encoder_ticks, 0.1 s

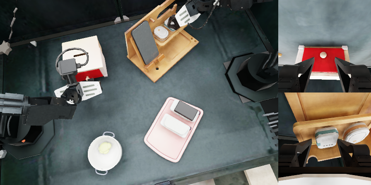R joints -49 -8 44 7 17 8, 277 -199 92, 43 44 -79, -52 83 18, 54. L joints -7 -3 46 -130 -62 54, 107 199 64, 67 -4 -74, 3 100 -3, 44. Camera -181 22 665, 32 -3 -95, -22 -97 -5
1486,1957,2549,2125,2240,2143,54,1967,2009,2577,567,1341,2658,44

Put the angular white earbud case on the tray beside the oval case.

1451,1948,2546,2335,2260,1960,55,1967,2009,2577,567,1341,2658,45
